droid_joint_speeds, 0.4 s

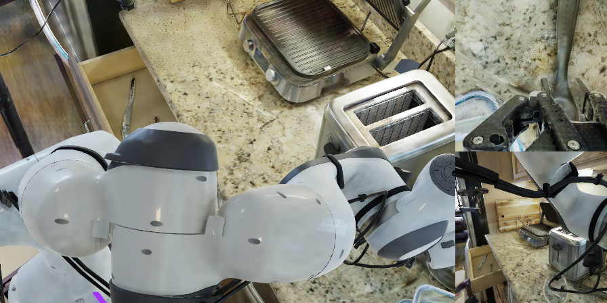R joints -81 46 60 -114 -45 140 59, 581 -232 70, 18 12 -98, 83 52 21, 31. Camera 47 -547 1052, 25 55 -80, 91 -42 0

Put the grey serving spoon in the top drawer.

[0.03, 0.02, -0.04, 0.01, -0.03, 0.07, 0.05, 0.65]
